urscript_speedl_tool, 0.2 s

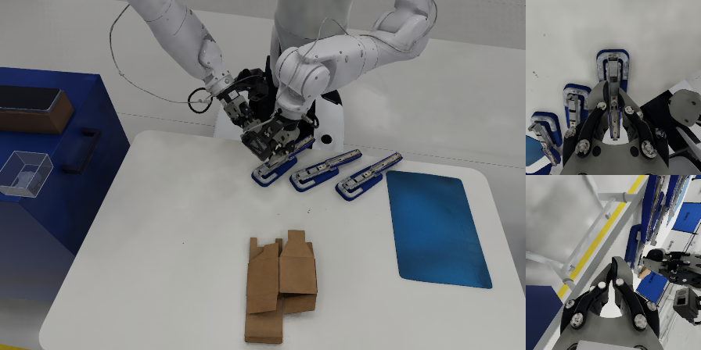R -7 699 654, 57 63 -52, 47 -78 -42, 0. L 45 678 549, -21 96 -17, -66 -1 75, 10. Camera 729, 2 81 59, 100 -3 0

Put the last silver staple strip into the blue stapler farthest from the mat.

speedl(in_tool([0.000, 0.000, 0.000, 0.00, 0.00, 0.00]), a=5) # right
rq_move(255) # right
speedl(in_tool([-0.005, 0.001, 0.016, 0.00, 0.00, 0.00]), a=5) # left
rq_move(255) # left
